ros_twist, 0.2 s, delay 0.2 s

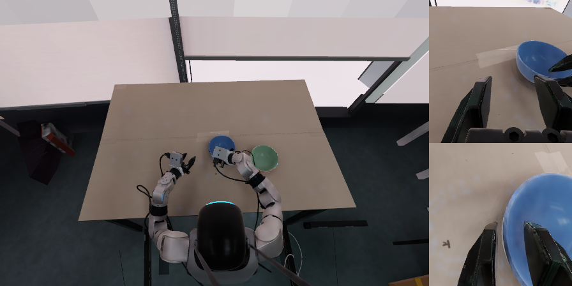R 385 -9 60, 41 56 -72, 91 -35 24, 21. L 368 118 117, 81 -51 -30, -47 -86 19, 40. Camera -31 33 975, 47 -3 -88, -4 -100 1

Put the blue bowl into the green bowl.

right_twist: {linear: {x: 0.000, y: -0.002, z: 0.001}, angular: {x: 0.00, y: 0.00, z: 0.00}}
right_gripper: {position: 0.000}
left_twist: {linear: {x: 0.000, y: 0.000, z: 0.000}, angular: {x: 0.00, y: 0.00, z: 0.00}}
left_gripper: {position: 0.041}
